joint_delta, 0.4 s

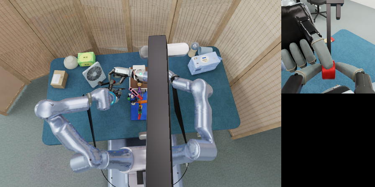R joints 86 -77 23 -69 68 -20 276, 413 156 322, -58 67 -46, 73 68 6, 19, tips 3 77 130, 5 122 137, -7 87 84, -25 86 81, -44 91 80. L joints -81 -43 -45 -119 88 -66 117, 416 153 323, 98 -16 -8, -5 17 -98, 29, tips -1 68 136, 1 120 143, 11 83 87, 29 84 82, 48 90 80. Camera -38 22 1253, 37 -2 -93, -8 -100 -1

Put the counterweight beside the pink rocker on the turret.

R502500497504502497502516t500496501i500503501r500500500 L502501501498494499500471i500500500m500500500
